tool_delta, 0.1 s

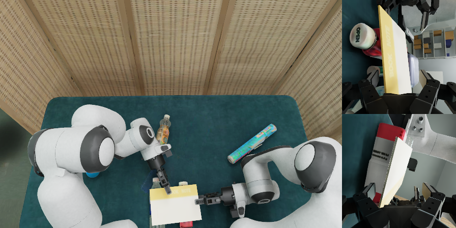R 105 1084 143, -98 18 -10, -14 -95 -29, 80. L -17 1075 186, 42 35 -84, 3 -93 -37, 70. Camera 1158, -1 89 46, 100 1 0

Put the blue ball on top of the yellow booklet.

R498502503498499500501 L500499500500500500501
